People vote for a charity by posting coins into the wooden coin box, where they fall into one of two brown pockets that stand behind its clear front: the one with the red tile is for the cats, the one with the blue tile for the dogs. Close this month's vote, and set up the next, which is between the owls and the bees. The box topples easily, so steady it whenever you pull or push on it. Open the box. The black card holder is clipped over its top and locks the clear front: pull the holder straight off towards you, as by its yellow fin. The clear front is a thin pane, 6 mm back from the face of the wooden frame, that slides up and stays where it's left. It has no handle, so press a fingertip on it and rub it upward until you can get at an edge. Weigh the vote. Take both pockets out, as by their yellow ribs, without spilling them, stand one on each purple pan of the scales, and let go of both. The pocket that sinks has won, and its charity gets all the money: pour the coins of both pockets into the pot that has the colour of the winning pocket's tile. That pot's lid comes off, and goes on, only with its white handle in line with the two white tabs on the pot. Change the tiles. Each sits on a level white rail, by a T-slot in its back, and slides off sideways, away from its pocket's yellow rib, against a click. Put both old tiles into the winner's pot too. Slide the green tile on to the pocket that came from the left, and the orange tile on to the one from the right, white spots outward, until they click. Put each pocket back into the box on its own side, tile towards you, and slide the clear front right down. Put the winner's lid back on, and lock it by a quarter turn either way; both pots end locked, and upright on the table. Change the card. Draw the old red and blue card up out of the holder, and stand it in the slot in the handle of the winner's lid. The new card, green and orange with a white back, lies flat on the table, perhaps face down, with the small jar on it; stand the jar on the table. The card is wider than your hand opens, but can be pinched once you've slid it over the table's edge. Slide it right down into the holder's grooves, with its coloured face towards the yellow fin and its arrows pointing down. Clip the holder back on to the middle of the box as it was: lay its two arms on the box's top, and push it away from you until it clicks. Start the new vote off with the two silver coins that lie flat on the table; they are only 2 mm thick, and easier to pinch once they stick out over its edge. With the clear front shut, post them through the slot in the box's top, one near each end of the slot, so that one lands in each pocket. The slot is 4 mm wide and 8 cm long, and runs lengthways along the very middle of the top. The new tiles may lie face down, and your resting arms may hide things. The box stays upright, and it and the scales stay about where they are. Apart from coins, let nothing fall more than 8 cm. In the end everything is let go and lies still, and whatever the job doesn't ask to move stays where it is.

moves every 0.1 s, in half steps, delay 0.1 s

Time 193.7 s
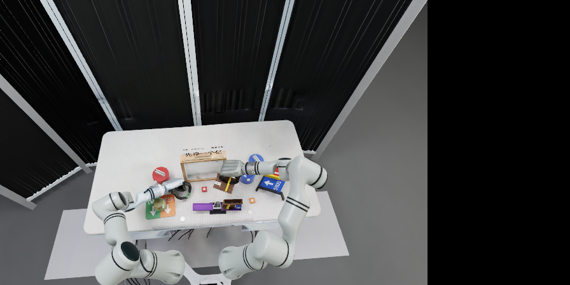C557 R511767369491589454404504526006e570670334 L458803369577538448556499583032e400718328

L500502500498500500505
hold
L500504498
hold
